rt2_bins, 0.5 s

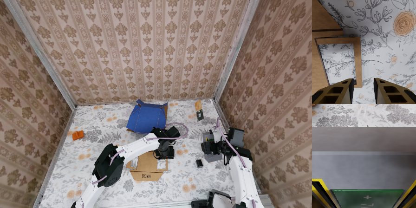R 269 -355 157, 62 12 -77, 17 -99 -1, 82. L 250 -112 64, -2 -19 -98, -12 -97 20, 26. Camera -89 -35 896, 67 -4 -74, -7 -100 -1

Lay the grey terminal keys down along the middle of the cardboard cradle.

0 128 128 128 128 128 128 145 127 127 128 129 129 128 183
